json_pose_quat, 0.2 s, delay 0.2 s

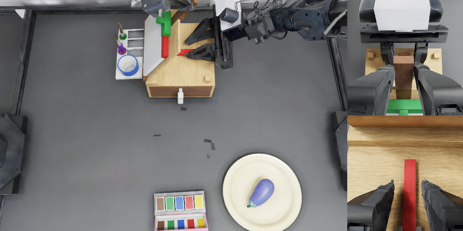R 231 -25 108, 1 85 -53, 100 -1 -1, 29. L 231 -18 267, 0 -63 -77, -100 0 0, 20. Camera -116 8 679, 30 1 -95, -1 -100 -1
{"right": {"position": [0.231, -0.025, 0.108], "rotation": [0.344, -0.622, -0.614, -0.344], "gripper": 0.029}, "left": {"position": [0.231, -0.018, 0.267], "rotation": [0.239, 0.667, -0.665, 0.237], "gripper": 0.020}}

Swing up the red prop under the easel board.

{"right": {"position": [0.232, -0.018, 0.104], "rotation": [0.343, -0.621, -0.614, -0.346], "gripper": 0.030}, "left": {"position": [0.231, -0.019, 0.267], "gripper": 0.016}}
